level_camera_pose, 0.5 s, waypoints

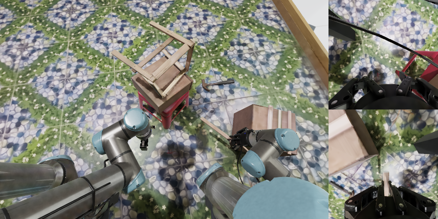R 342 801 136, -19 97 17, -65 1 -76, 16. L -102 777 146, 0 100 0, 2 0 100, 88. Camera 1056, -1 93 36, 100 1 0
R585700284481597517435501424016 L474694287500600500502500600088

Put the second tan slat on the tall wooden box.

R606689284498597526400501491000 L473693287500600500502500600087
